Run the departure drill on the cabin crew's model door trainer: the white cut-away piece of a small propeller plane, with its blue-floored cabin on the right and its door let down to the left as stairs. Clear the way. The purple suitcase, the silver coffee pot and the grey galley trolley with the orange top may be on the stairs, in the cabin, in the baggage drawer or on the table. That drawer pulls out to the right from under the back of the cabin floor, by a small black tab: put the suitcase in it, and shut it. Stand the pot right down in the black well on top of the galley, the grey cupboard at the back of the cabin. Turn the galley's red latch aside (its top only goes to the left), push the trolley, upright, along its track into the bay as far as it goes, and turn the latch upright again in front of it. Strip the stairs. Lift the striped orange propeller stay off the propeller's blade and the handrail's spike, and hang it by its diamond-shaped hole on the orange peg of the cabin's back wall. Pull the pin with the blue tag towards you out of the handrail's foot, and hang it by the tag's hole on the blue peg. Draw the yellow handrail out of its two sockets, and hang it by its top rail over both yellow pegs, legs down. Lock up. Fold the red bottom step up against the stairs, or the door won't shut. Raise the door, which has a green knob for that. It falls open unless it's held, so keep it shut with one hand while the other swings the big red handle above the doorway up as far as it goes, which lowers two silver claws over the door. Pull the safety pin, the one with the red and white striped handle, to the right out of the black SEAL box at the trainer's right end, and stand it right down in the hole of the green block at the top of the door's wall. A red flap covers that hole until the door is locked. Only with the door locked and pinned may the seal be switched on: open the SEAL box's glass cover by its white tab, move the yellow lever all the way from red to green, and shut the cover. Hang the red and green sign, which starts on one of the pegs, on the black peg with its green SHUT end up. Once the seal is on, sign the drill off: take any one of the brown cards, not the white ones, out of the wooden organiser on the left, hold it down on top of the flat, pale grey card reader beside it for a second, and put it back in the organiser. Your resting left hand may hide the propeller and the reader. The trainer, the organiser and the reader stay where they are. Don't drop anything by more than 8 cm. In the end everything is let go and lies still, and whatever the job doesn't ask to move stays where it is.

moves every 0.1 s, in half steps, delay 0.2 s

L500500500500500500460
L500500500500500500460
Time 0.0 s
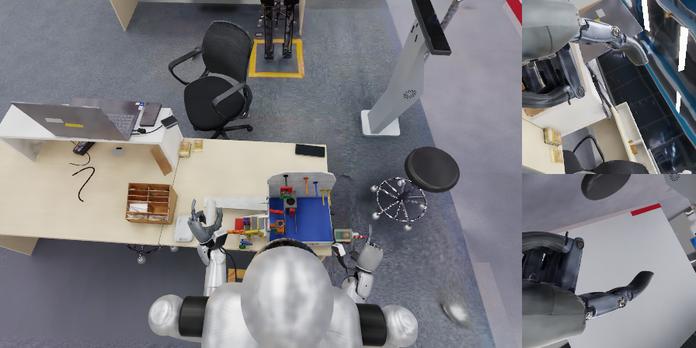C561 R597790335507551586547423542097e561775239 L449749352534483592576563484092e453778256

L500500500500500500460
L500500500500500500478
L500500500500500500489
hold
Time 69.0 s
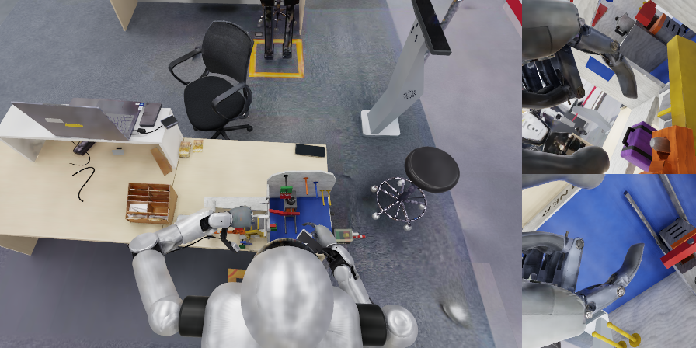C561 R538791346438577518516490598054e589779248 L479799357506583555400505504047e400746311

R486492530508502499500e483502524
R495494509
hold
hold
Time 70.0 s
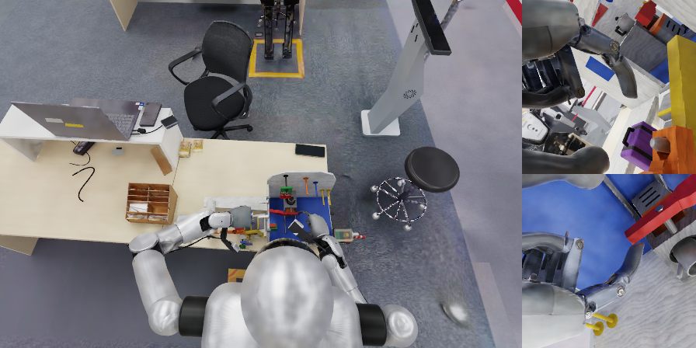C561 R536794352440577523518484597054e584780254 L479799357506583555400505504047e400746311

R498522498
R497520495500502500500
R495516495
R492516497500502500500
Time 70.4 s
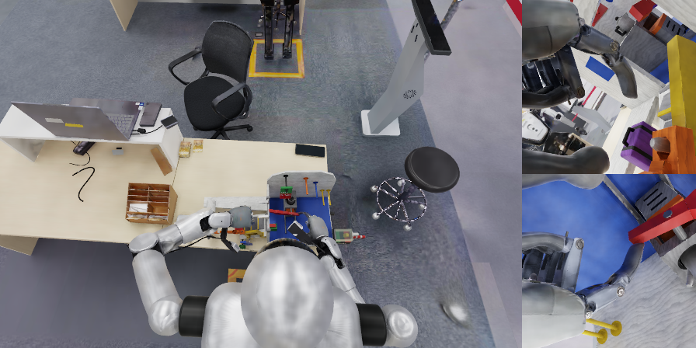C561 R536797352441576526520482596054e583780254 L479799357506583555400505504047e400746311

R490516497
R490514497500502500500
R492512497
R493512495500502500500
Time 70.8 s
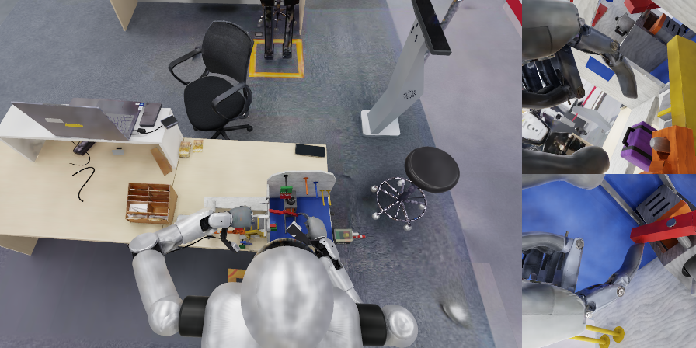C561 R535800352442576528522482596054e581780254 L479799357506583555400505504047e400746311

R495508495
R492508497
R490508497500502500500
R488508498
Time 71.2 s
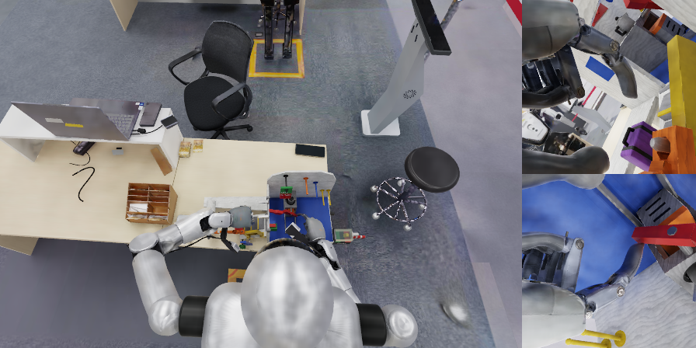C561 R534801352442576529523481596053e580780254 L479799357506583555400505504047e400746311

R488506498e503500505
R488506496500502500500e505500507
R494506499
R494508499
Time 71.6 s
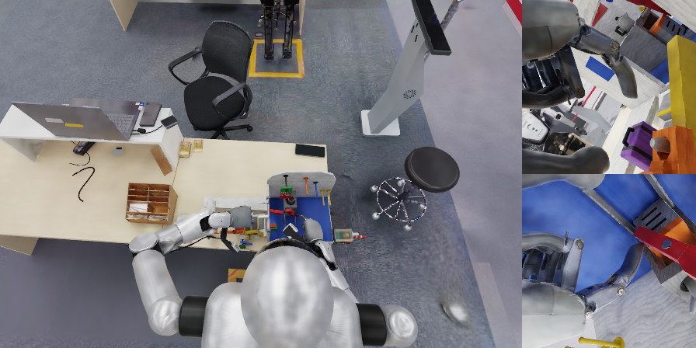C561 R532802352442576530525481595053e580780254 L479799357506583555400505504047e400746311

R494506501502502500500
R494502501
R494500499
hold
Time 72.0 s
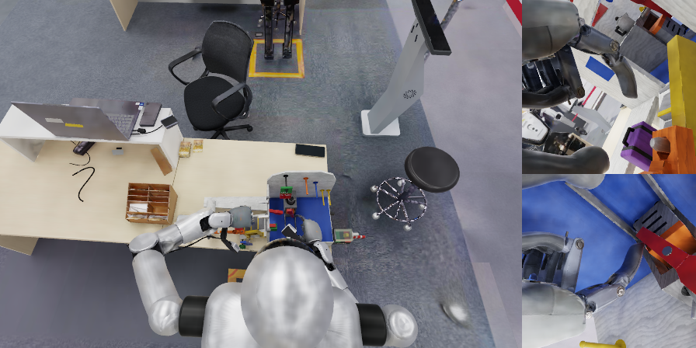C561 R532803352443576532526480595053e579780254 L479799357506583555400505504047e400746311

hold
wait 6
R496500499
R492500499
R490502499
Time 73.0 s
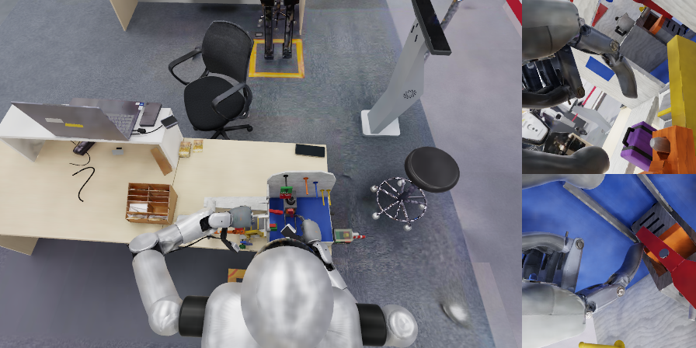C561 R531803352443576532526480595053e579780254 L479799357506583555400505504047e400746311

R492502501
R492500501
R488500500e507500509
R500500500
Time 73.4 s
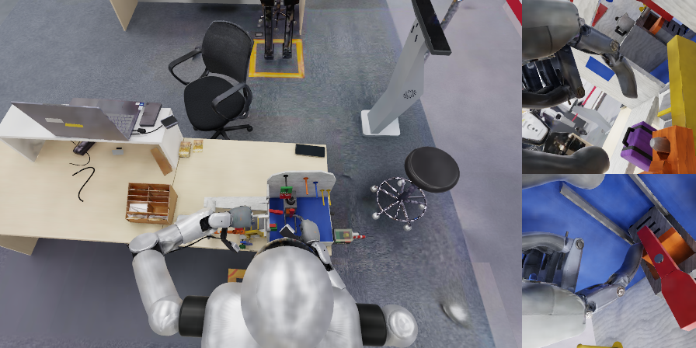C561 R530803352443576532527480594053e578780255 L479799357506583555400505504047e400746311

R500500500500500500500
R500500498
hold
hold
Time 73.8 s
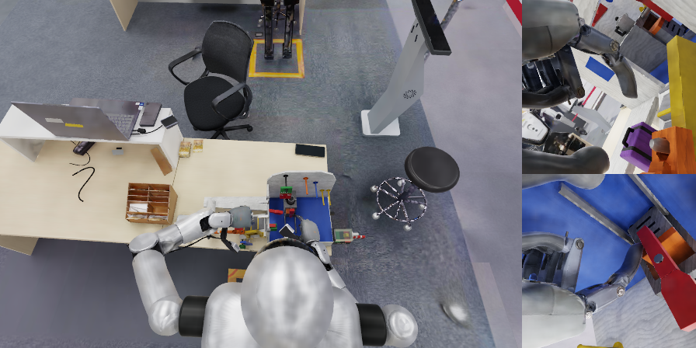C561 R530803352443576532527480594053e579780255 L479799357506583555400505504047e400746311

hold
R510494499
R520486499
R552462491502498502482
R579444483504498503482
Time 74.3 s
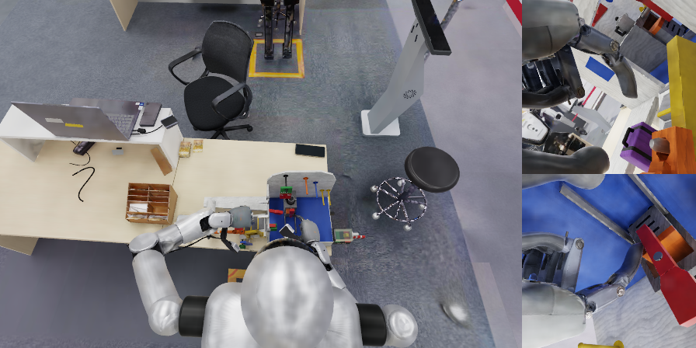C561 R531801352443575532527480594053e581780254 L479799357506583555400505504047e400746311

R558466488504500501493
R523496493
R505504497
hold
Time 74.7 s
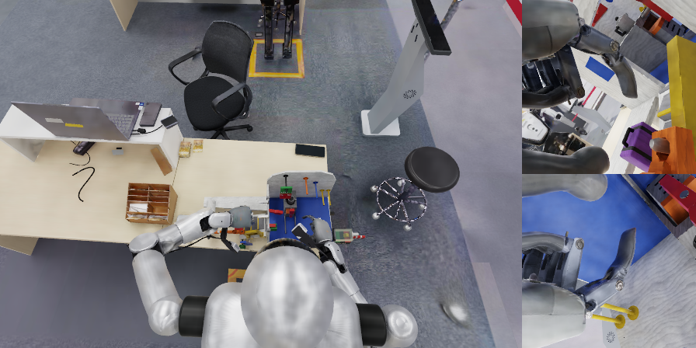C561 R540794350441573533527479594034e588779251 L479799357506583555400505504047e400746311

hold
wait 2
R525512508499498492500e519498507
R589536525498496473500e560492521
R673552549496498455500e606478537
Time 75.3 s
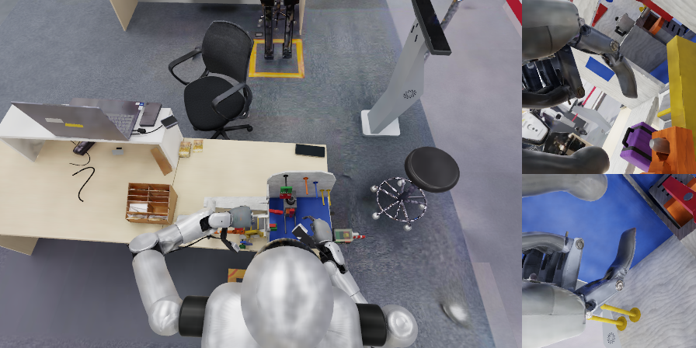C561 R541795350442575532525479594034e592778252 L479799357506583555400505504047e400746311

R730540563498500445500e629462544
R730510559497502449500e621454541
R666490541499504465500e583460528
R574490518500502484500e538480513
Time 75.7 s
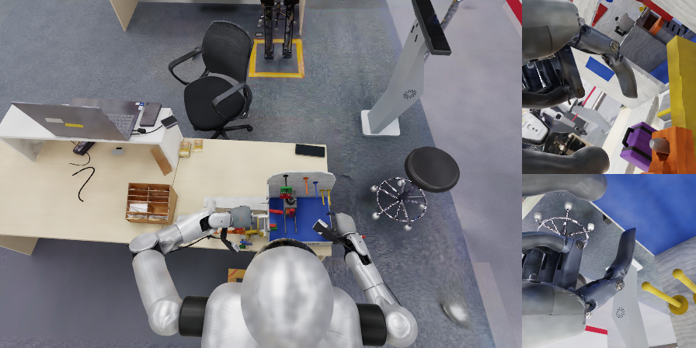C561 R580803359468590529517475595034e608774257 L479799357506583555400505504047e400746311

R518498504
hold
hold
hold
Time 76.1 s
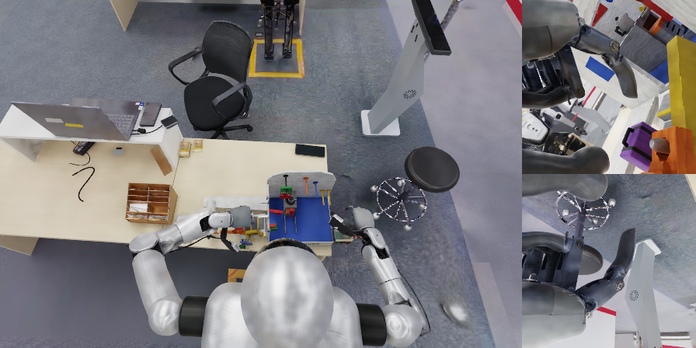C561 R589802362474592529516475595034e615771262 L479799357506583555400505504047e400746311

R497510506496498497500e499500510
R485532518488494496500e493500533
R473552535480490495500e485498561
R467558546477486493500e480492582
R471550550477484489500e480486588
R481534546481488489500e483482578
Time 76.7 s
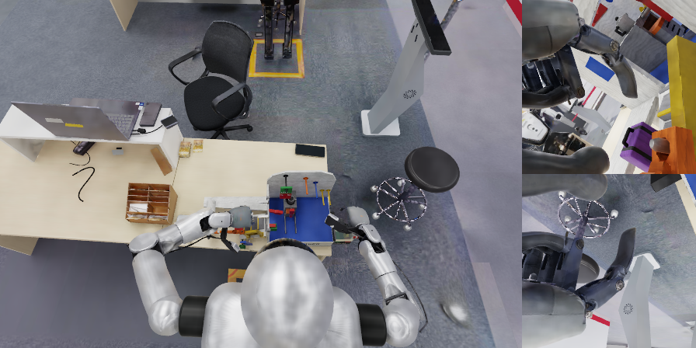C561 R585813366477596514508488599034e614770269 L479799357506583555400505504047e400746311

R489514533489494492500e487486553
R496500518e493494523
R497496508
hold
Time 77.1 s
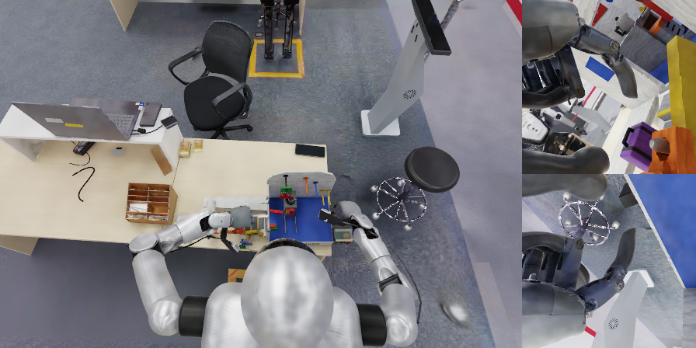C561 R583818372482598504502497600034e611768280 L479799357506583555400505504047e400746311

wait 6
R498512500
R498524500
R498530500
R498520502
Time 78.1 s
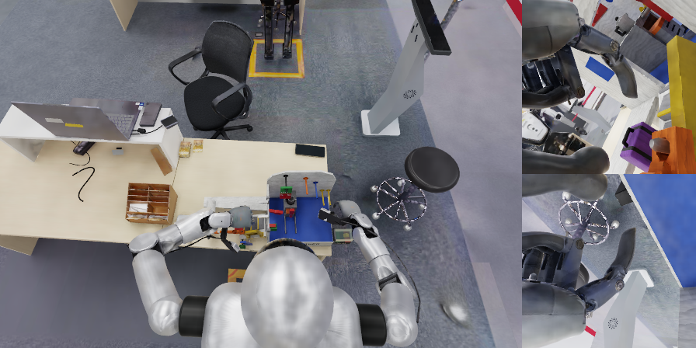C561 R582821372482598503502497600034e610768281 L479799357506583555400505504047e400746311

R494518503
R490522503
R488524500
R490514503500500502495
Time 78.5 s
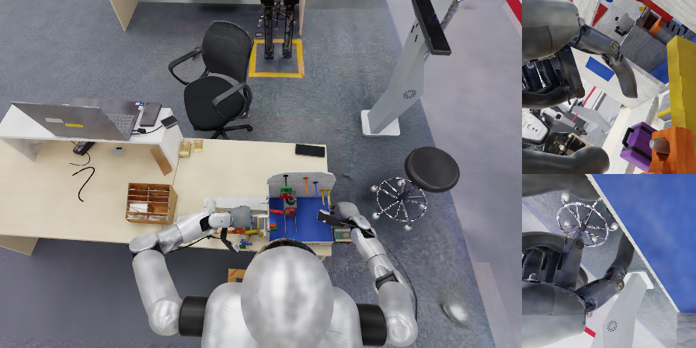C561 R582825372482598503502497600034e608768282 L479799357506583555400505504047e400746311

R493504505500500500495
R497500506500500500495
R497500504500500500495
R500500502500500500495
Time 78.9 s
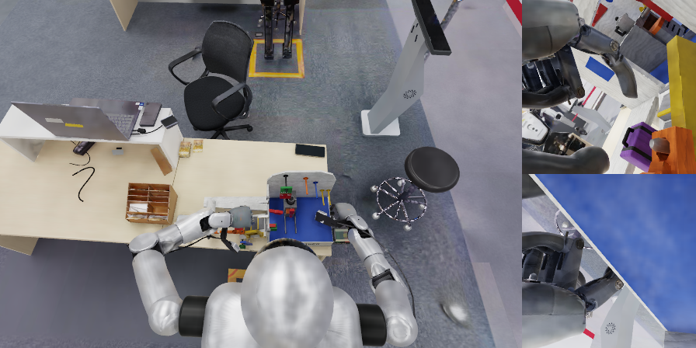C561 R580827372482598503502497600029e606769283 L479799357506583555400505504047e400746311

R498500502502500500495
R500500500502500500495
R498500500500500500495
R500500500500500500495
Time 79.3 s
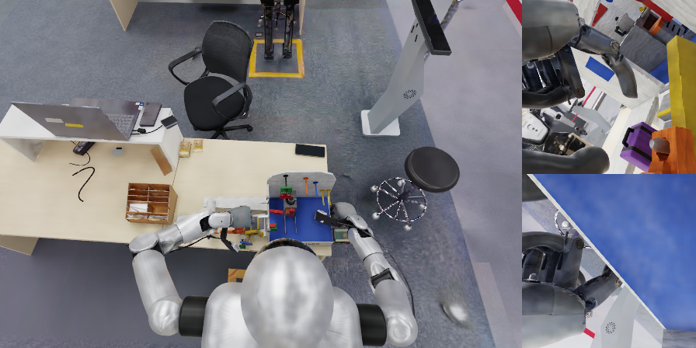C561 R580827373482598504502497600020e605768284 L479799357506583555400505504047e400746311

R500500500500500500495
R500500500500500500495
R500500500500500500495
R500500500500500500495
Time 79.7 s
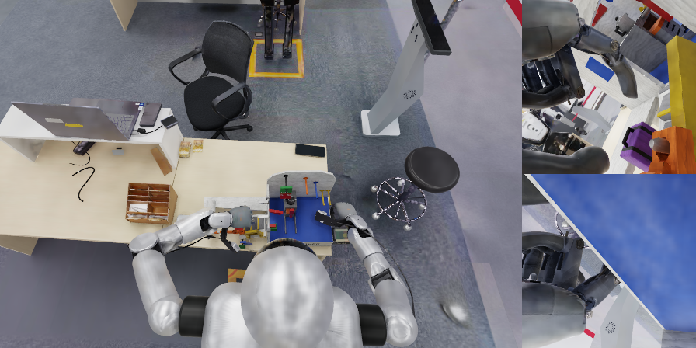C561 R580827373482598503502497600012e605768284 L479799357506583555400505504047e400746311

R500500500500500500495
R500500500500500500495
R500500500500500500495
R512500500500500500507
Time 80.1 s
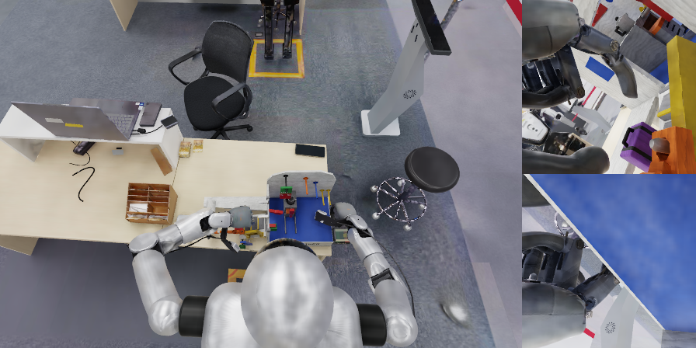C561 R580827373482598503502497600011e606768284 L479799357506583555400505504047e400746311

R524500499
R532500500
R534500501
R530500500
R532500500
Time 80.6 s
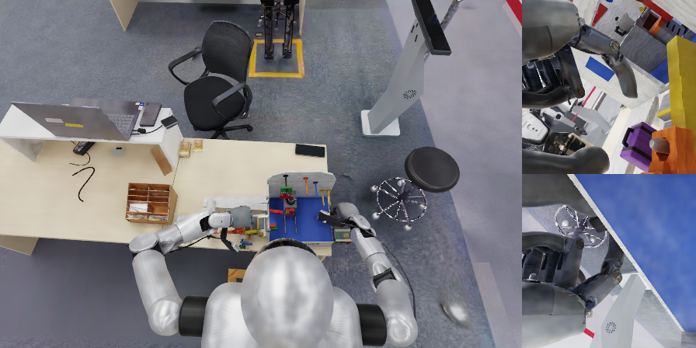C561 R585827373481598504502497600011e607768284 L479799357506583555400505504047e400746311

R532500500
R532500500
R528500500
R526500500
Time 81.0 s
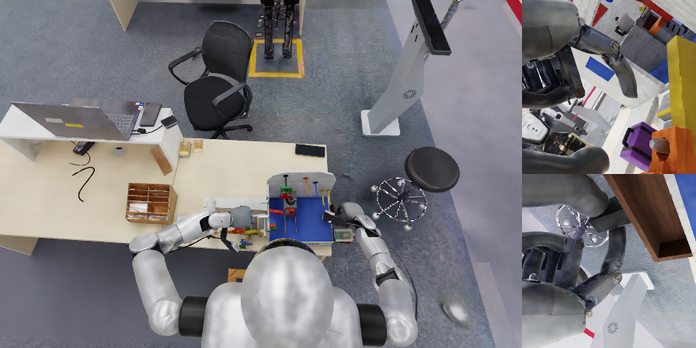C561 R590827373481598504502497600011e609767284 L479799357506583555400505504047e400746311

R524500501
R520500501
R518500501
R518500501
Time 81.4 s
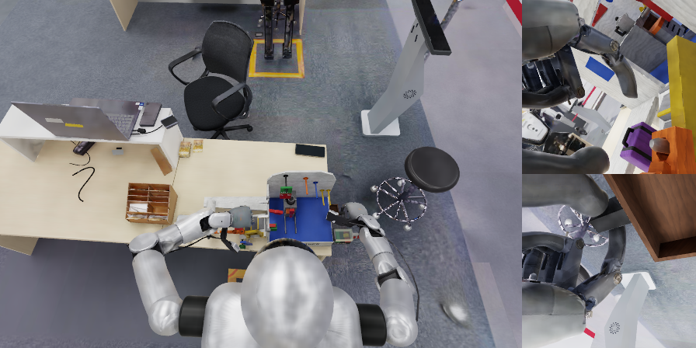C561 R594827373481598504501497600011e610766285 L479799357506583555400505504047e400746311

R518500501
R516500500
R516500500
R516500500
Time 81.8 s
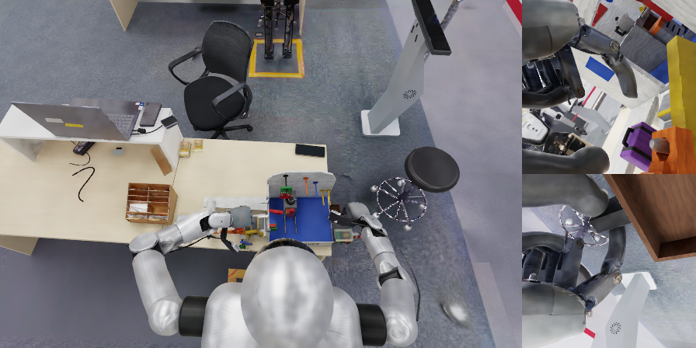C561 R596827373481598504501497600011e611765285 L479799357506583555400505504047e400746311

R516500500
R516500500
R516500500
R516500500
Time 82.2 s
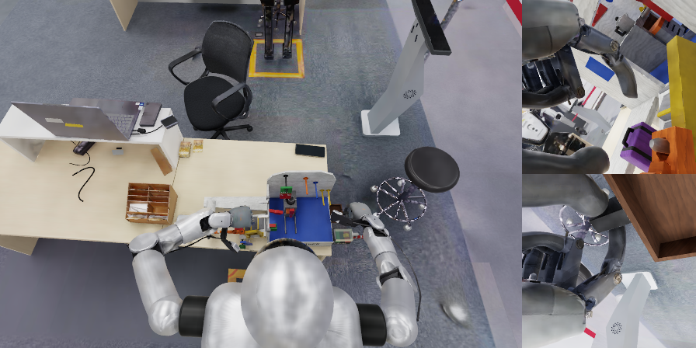C561 R598827373481598504501497600011e612765285 L479799357506583555400505504047e400746311

R516500500
R514500500
R514500500
R514500500
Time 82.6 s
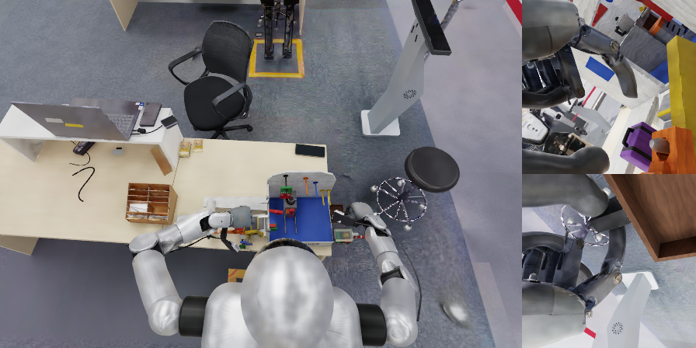C561 R599827372481598504501497600011e612765285 L479799357506583555400505504047e400746311

R512500502
R508500501
R508500501500502500537
R508500501500502500537
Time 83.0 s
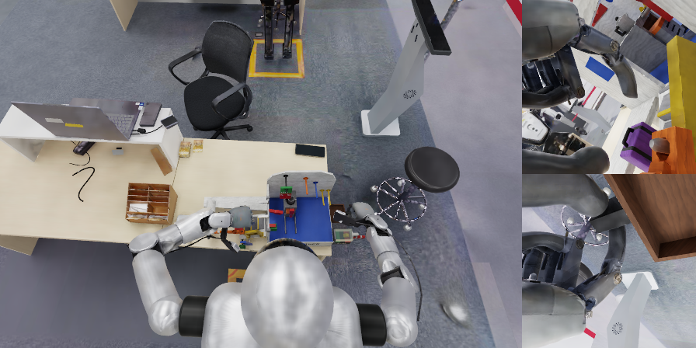C561 R600828372481598503501497600016e612764286 L479799357506583555400505504047e400746311

R506498501500500500521
R504498501500500500505
hold
hold
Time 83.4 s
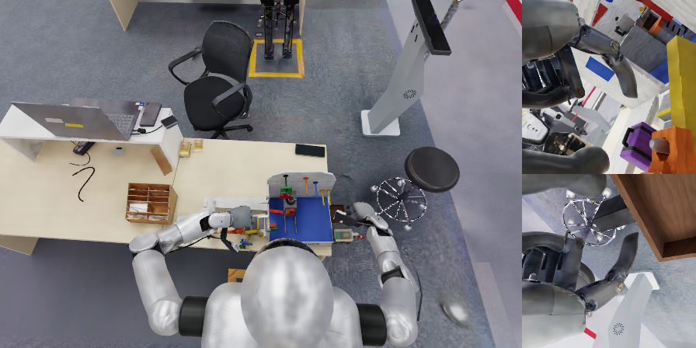C561 R601827373481598503502497600040e612764286 L479799357506583555400505504047e400746311

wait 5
L499506504
L499514506498498500500
L499518506
L499516504e509520491
L500514502498498498500e508520489
